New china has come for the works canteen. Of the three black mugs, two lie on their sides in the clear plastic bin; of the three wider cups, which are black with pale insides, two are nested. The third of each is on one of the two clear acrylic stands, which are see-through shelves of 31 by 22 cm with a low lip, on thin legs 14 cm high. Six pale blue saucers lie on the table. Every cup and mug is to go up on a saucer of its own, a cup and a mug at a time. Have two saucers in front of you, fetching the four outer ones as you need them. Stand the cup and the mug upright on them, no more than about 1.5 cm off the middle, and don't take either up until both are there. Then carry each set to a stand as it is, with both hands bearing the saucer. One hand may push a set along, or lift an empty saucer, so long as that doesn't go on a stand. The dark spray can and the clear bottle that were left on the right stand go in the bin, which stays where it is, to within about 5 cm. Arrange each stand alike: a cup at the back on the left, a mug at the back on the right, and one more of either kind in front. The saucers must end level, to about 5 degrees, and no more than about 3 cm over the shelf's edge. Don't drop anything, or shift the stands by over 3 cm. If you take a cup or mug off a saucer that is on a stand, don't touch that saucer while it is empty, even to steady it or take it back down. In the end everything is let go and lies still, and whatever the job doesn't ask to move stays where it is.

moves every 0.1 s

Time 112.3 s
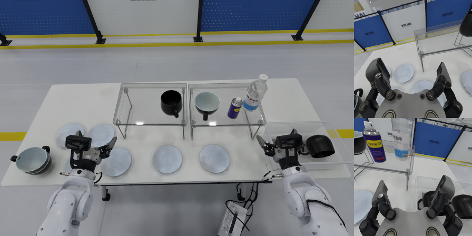C555 R587650342491505599598484510120e596637200 L422646339507504600598517492120e415634198

R486496504495499500500 L514497505495500500500
R473492509491499501500 L527495510490499499500
R466484512492498501500 L535488512491500498500
R465485512492497501500 L535488512491500498500
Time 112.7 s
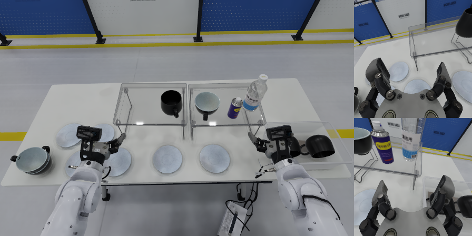C555 R577649344489518598598486514120e594638205 L432645343506518598599514492120e417636203

R465485512491497501500 L535488512490500499500
R465485512491498501500 L536488512490500499500
R478488508496499501500 L523490508495500499500
R477489508495498501500 L523491508494500499500
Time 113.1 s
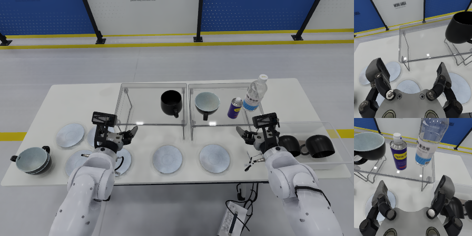C555 R566645348487530595598489517120e592639213 L443642347505531595599511491120e421638213

R472491509491499500500 L527494510490499499500
R464483513492498501500 L536487513490500498500
R477488508496498501500 L523491509494500499500
R479489508495498501500 L523492509494500500500
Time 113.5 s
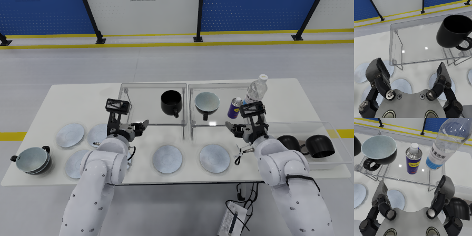C555 R555642351484540590597491521120e587640223 L453640351505543590599508491120e426638224

R473492509490499501500 L527496510490499500500
R465485513491498501500 L536489513490500498500
R478490509495498500500 L522492508494500499500
R479491509495499500500 L522492508494500499500
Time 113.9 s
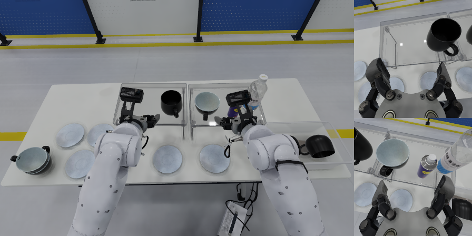C555 R545639354483551584597494523120e582639235 L464637355505554584599506491120e433636237

R473492510491499501500 L527495510490499499500
R464486512490498501500 L535489513490500499500
R479491509495499500500 L521493509494500500500
R482492508496499500500 L518494508495500500500
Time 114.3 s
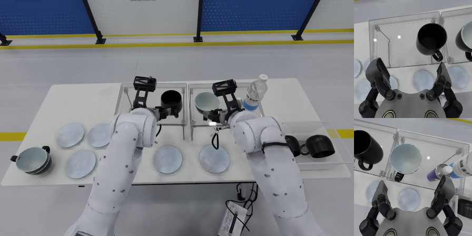C555 R535635357481560578597498526120e575635246 L474635359505564577600503491120e441632248

R481495507493499501500 L520497507492499499500
R484493506496499501500 L517494506495500499500
R495497503 L513496506496500500500
L514498505495500500500
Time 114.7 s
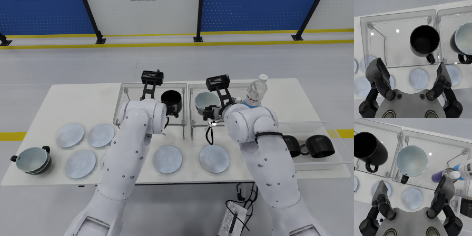C555 R530634358480564575596500527120e572633251 L480634361505570571600501491120e446628255

Re508498502 L516495505495500499500
Re509498502 L512496505496500500500
L510497504497500500500
L508498503497499500500
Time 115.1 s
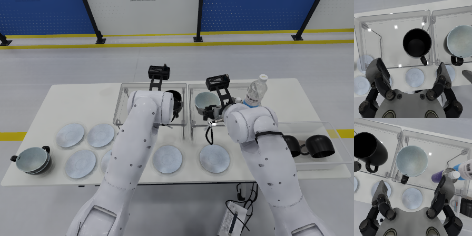C555 R530634358480564574596499526120e573632252 L485633363506573568600500491120e449624259

L507499503497499500500e501491509
L508498503e500492509
L506498502498500500500
L506499502497500500500
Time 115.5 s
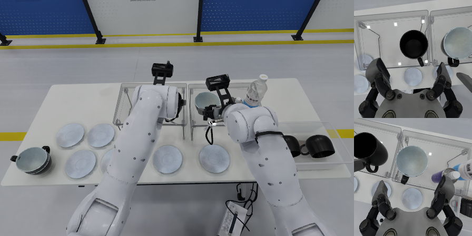C555 R530634359480564574596499526120e574632252 L488632364505576565600500492120e450621263

Re507498501 L505499501
Re507498501 L502500500
hold
hold
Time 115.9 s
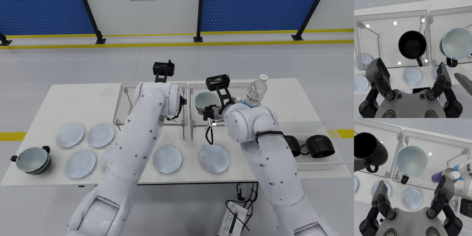C555 R530634359480564574596499526120e575632252 L488632364505577564600499493120e451620264

hold
R499507506 L501507505
R498513512 L501514510
R497517515 L501519512
R496517516 L501519514
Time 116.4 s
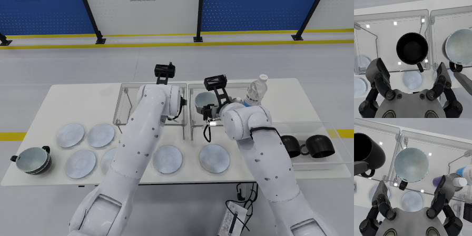C555 R529639364480563575597499526120e574631254 L489637368505577564600500492120e452619264

R496516516 L502519514500501500500
R495516516 L501517513
R496514515 L501516512
R496513513 L501514512
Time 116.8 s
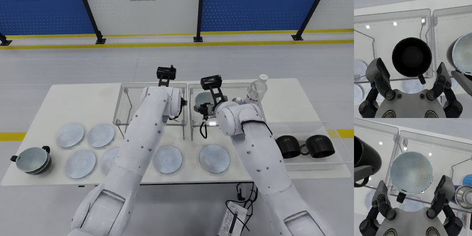C555 R527644370480563575597499526120e571629256 L489644373506576564600500492120e454618265

R497512513 L501513511
R496512513 L501513511
R498507508 L501508507
R499503502 L500503502
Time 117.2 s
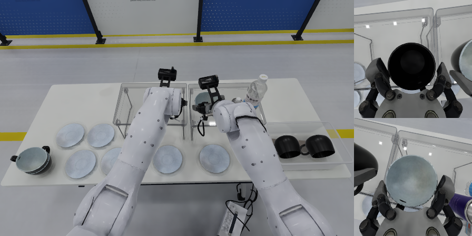C555 R526648374480564575597499526120e569628258 L489649377505577564600500492120e455616266

R500500500501499500460 L500499501500500499460
R499500500501499500460 L500499500500500499460
R500501499500500500460 L500499501500500500460
R500500499500500500460 L500498501500500500460
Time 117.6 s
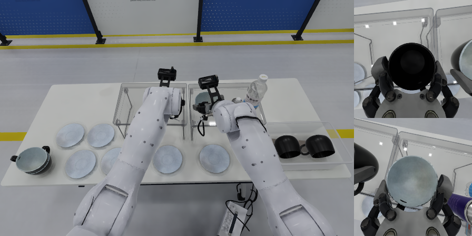C555 R526648374480563575596499527114e569628258 L489649377506577564600499492102e455616266

R500500500500500500460 L500499500500500500460
L500499500500500500460
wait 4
R500493500 L500492500
R500486500 L500485500
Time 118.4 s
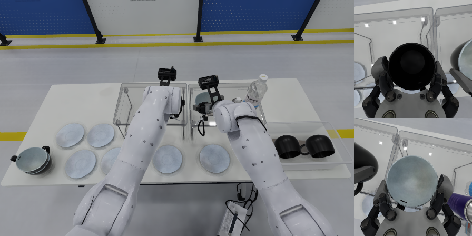C555 R526648374480564574596499527114e569628258 L490647376506577563600499491102e455615267

R500478501 L500478502e494493507
R500472502 L499477502e493492507
R500480503 L499485502
R500489503 L500495501
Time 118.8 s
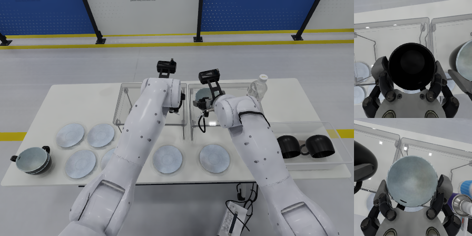C555 R526641374480564574596499527114e570626260 L490640377506577564600499492102e453613269

R500496501
R500496501
R500496501
R500496501
R501497501
R500498501
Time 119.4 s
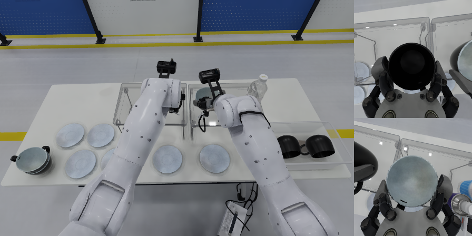C555 R526640374480563575596499527114e570627259 L490641377506577564600499492102e453614268

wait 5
R502500486500501500490 L499499485500502500490
R503500471500502500490 L498499470500503500490
R502502464499502500490 L498501464501503500490
R499502477 L500500479
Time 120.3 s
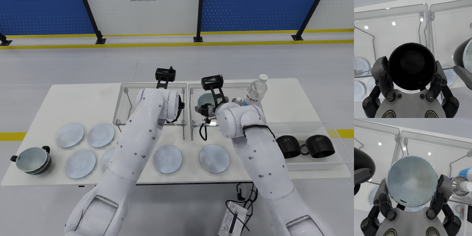C555 R527640364482563575597499524114e572631254 L489641366508577564599499488102e449621262

R499502478500501500490 L499500478500503500490
R502504470500502499490 L497500470500503500490
R501506463499502500490 L497502464500504500490
R500504474 L499501476e484509489
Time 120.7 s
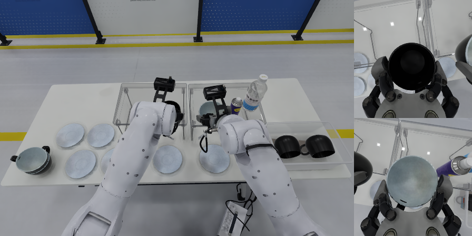C555 R529640355484563576598499521114e574635247 L488641356511577563599499485102e445627257

R501506478500501500490 L499503480501502500490e483507490
R503509476500502499490 L498505476501503501490
R502515473499502500490 L498511472500504500490
R502518474499502500490 L498514474499504500490
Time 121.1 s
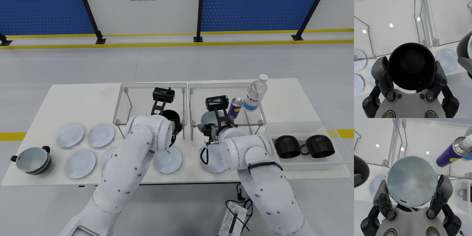C555 R530643346486563577598499518114e577638240 L488643347513576563598499481102e438630251

R503522477499502500490 L497519478499504500490
R503524480499502500490e510505478 L497522481500504500490
R505530484499503500490e509505478 L496529484500503500490e481506481
R505534486500502500490 L497533486500503500490e481505482
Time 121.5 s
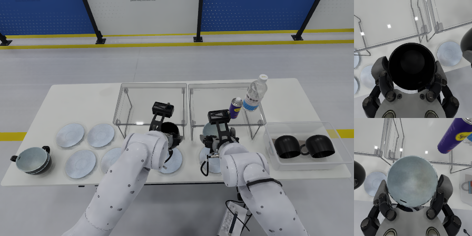C555 R532653338490562578599500513114e580640230 L487654338517576563597499475102e432634242

R505538486499502500490 L495536488500504501490
R504529489 L498524491499503501490
R503528491498502499490 L497526493499502501490
R504531492 L497529494500503500490
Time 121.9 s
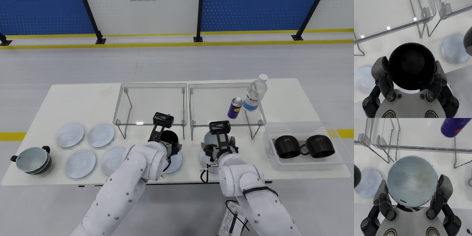C555 R534663335492562578599499510114e581642223 L486664335520576562596499471102e429636236

R504536490498502500490 L495536491
R503529492 L496527494499502500490
R502523494 L498521496
R502519496 L498518498
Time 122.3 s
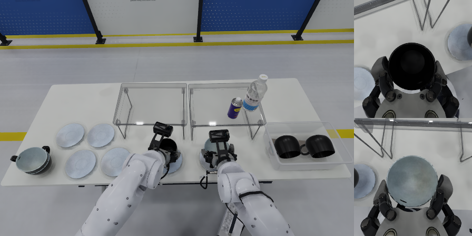C555 R535673333494562578600499509114e581642219 L485675333521576561595499468102e427637231

R501518496 L499516498
R501515496 L499513498
R500510497 L500508498
R500509498 L500506499
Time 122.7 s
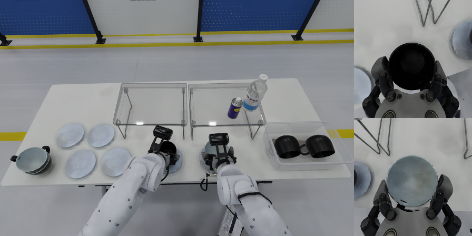C555 R536677333494563578600499509114e580642218 L484679333521576561595499468102e427638230

R500509498 L500507500
R500510498499501500490 L500508500
R500510498 L501508499
R500510498 L502508499
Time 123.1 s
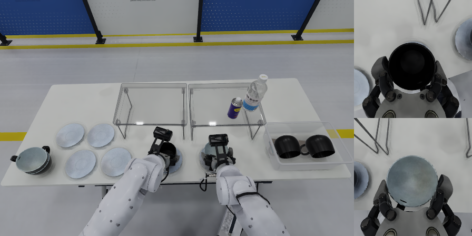C555 R536680333494563578600499508114e580642218 L484682333521576561595499468102e427638229

R500508497 L501505499
R499505497 L501502500
R499503498499499500514 L501501500500501500518
R499503498499499500507 L501500500500501500518
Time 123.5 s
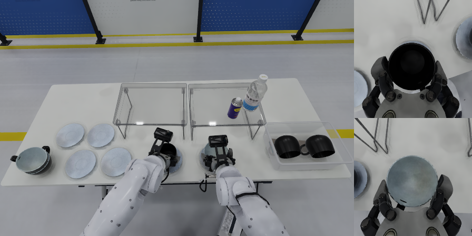C555 R536681333494563578600499508116e580643217 L485682332521576561595499468110e428638229

R500503498499500500506 L500500500500500500516
R500503498
R500503498
R500502498
R500502499
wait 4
R500491490 L497490493
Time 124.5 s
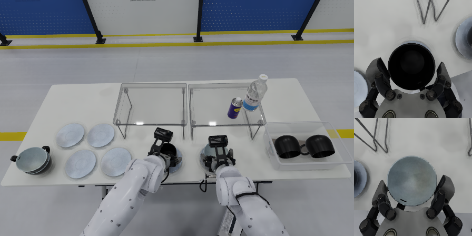C555 R536681332494564577600499508119e580642216 L485682332521577561595499468119e427638228

R501481480 L495479486
R499467470502499499500 L491465479501501501500
R498459463502497498500 L488457473502503501500
R491471474503491495493 L487466481506508504493
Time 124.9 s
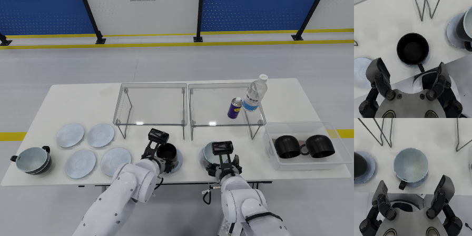C555 R536670320494563577599496511118e586641210 L481669323522576561593502464118e420636224

R488485489506487491493 L488480489508513507493
R488497496506486488489 L488493495509514508489
R488502498506485488493 L490498498509514508492
R489503501506485489489 L490502498508514509489
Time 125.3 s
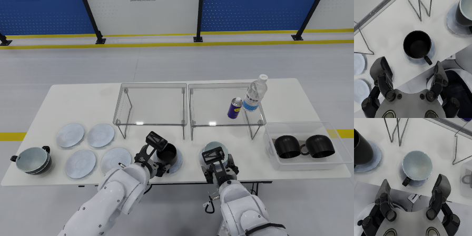C555 R532668318487558581593479530106e592639211 L476666322526571566583518448105e409632221

R490505501505486488493 L491501499508515509493
R489505501506486488489 L491502499508515508489
R489505501506485488493 L491503499508514508493
R490506500505486488489 L492505499508514509489
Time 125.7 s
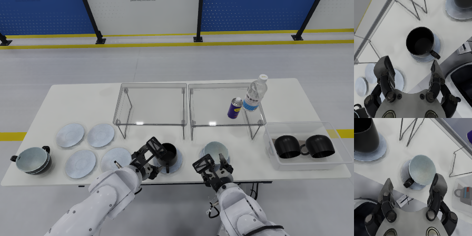C555 R528670318480554582582463544095e597637213 L473666322531567568569533436093e402627220

R490505501506486488492 L493506499508514509493
R489505501506485488489 L492507499508514509489
R490506501506485488493 L492507499508514509493
R490505501506486488489 L493508499508514509489
